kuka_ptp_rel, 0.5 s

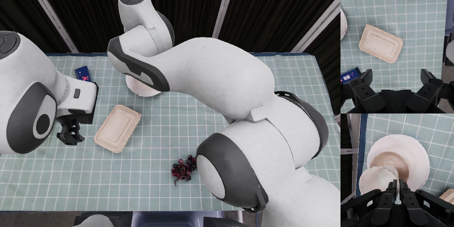R joints 20 39 14 -83 -13 127 68, 635 138 161, 10 4 -99, -96 -27 -10, 5. L joints 0 -41 1 -154 0 113 44, 326 257 297, -1 -1 -100, -100 -3 1, 85. Camera 156 1 867, 36 2 -93, 8 -100 0

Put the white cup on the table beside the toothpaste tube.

R: PTP_REL {A1 -9.11, A2 -7.95, A3 -0.01, A4 -13.04, A5 2.33, A6 5.51, A7 -8.48}
R: GRIP(0.4)
